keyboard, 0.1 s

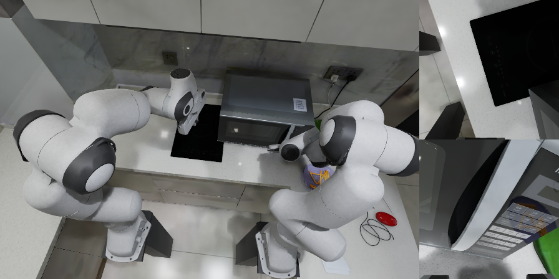R 426 994 569, 35 76 55, 92 -38 -6, 48. L -48 831 592, 14 99 -1, 41 -4 91, 0. Camera 1225, 2 86 52, 100 -2 0

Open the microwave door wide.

R> d1 f2 w3 i2 j3 z2 L> d13 f2 w4 q1
